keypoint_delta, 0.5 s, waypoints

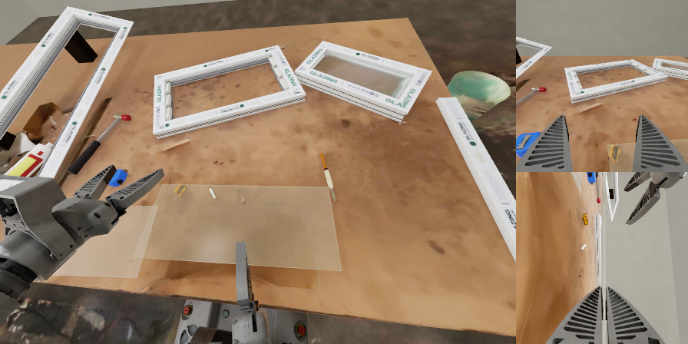R -79 444 50, -15 9 99, 1 -100 9, 5. L -329 371 217, 13 46 88, 99 -1 -14, 119. Base. Camera 531, -8 88 47, 100 10 0

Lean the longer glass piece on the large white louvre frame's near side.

R500500500500495500500506499 L500500500496500500505499499 B523500500
